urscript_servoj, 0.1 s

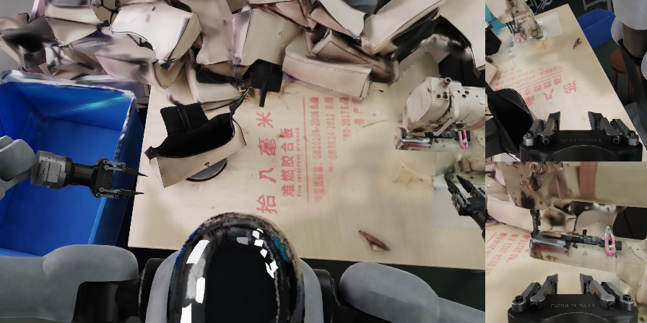R joints -30 -23 -64 98 86 28 -26, 337 -562 185, 83 22 -51, 25 -97 -1, 30. L joints 55 27 23 -117 -45 -43 43, 248 250 254, 6 -82 -57, -95 13 -28, 41. Camera -2 1 1238, 32 0 -95, 6 -100 2
servoj([-0.5186, -0.3929, -1.1197, 1.7137, 1.5000, 0.4927, -0.4496]) # right
rq_move(179) # right
servoj([0.9545, 0.4760, 0.4063, -2.0423, -0.7770, -0.7448, 0.7485]) # left
rq_move(151) # left

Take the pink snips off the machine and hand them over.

servoj([-0.4900, -0.3128, -1.0612, 1.5834, 1.5550, 0.4102, -0.4547]) # right
rq_move(176) # right
